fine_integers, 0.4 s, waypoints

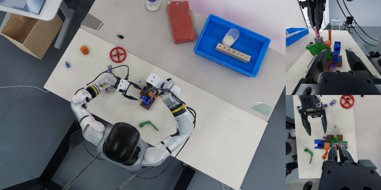R 322 -16 167, 6 47 -88, 99 -13 -1, 6. L 260 45 126, 1 -99 -13, -100 -1 0, 49. Camera 49 -72 1468, 16 7 -98, 40 -91 0
32198,-1638,16681,-20807,-18135,-5198,565,26042,4495,12600,13094,-12949,11481,4912

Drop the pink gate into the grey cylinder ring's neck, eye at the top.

32173,-1490,16038,-20756,-18237,-5285,0,26057,4500,12605,13101,-12940,11477,4994
